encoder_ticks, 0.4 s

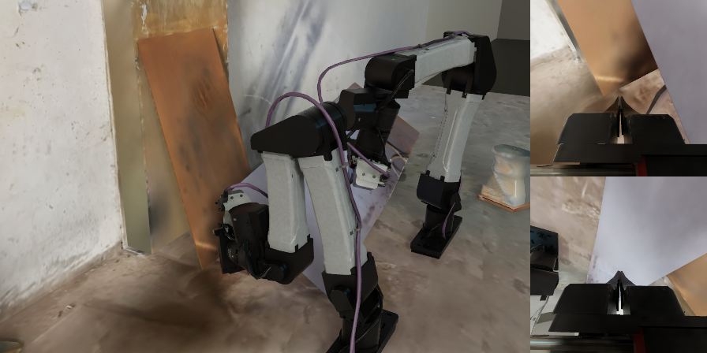R joints 68 77 72 -76 14 -55, 148 -49 186, 28 3 -96, 81 52 25, 0. L joints -2 107 13 79 28 7, 346 144 43, 84 -49 -23, -50 -86 -1, 0. Camera -260 922 631, 50 -78 -39, -84 -54 -1
2818,2928,2863,1178,2207,1423,0,2024,3261,2191,2947,2362,2132,0

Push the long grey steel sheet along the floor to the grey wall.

2925,2955,2865,1238,2259,1280,0,1963,3243,2194,2946,2382,2145,0
